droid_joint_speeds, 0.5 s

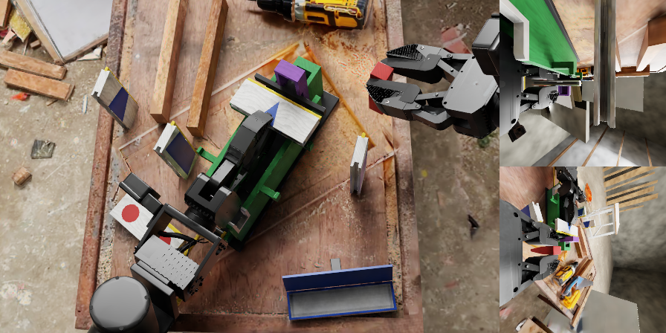R joints -13 -77 46 -114 -59 -2 1, 469 -218 163, 70 57 -42, 63 -77 0, 22. L joints -15 22 -40 -76 107 18 -21, 486 -49 99, 63 -78 0, 0 0 100, 15. Camera 141 -52 849, 36 5 -93, -29 -94 -17

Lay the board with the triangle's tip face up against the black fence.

[0.00, 0.00, 0.00, 0.00, 0.00, 0.00, 0.00, 0.93, 0.02, -0.01, 0.00, 0.01, -0.01, -0.02, 0.00, 1.00]
